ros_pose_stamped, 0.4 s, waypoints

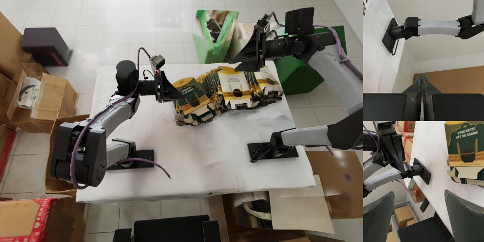R 250 -113 288, 25 88 -40, 21 -45 -87, 70. L 164 87 229, 0 -100 -2, -24 -2 97, 0. Camera -176 132 776, 41 -7 -91, -8 -100 4
right_pose: {position: {x: 0.2497, y: -0.1126, z: 0.2883}, orientation: {x: -0.836, y: -0.023, z: -0.161, w: 0.525}}
right_gripper: {position: 0.0702}
left_pose: {position: {x: 0.1645, y: 0.0868, z: 0.2288}, orientation: {x: 0.710, y: -0.086, z: 0.086, w: 0.694}}
left_gripper: {position: 0.0000}

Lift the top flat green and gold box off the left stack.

right_pose: {position: {x: 0.2496, y: -0.1126, z: 0.2884}, orientation: {x: -0.835, y: -0.023, z: -0.162, w: 0.525}}
right_gripper: {position: 0.0703}
left_pose: {position: {x: 0.1583, y: 0.0693, z: 0.2099}, orientation: {x: 0.742, y: 0.003, z: 0.095, w: 0.663}}
left_gripper: {position: 0.0280}
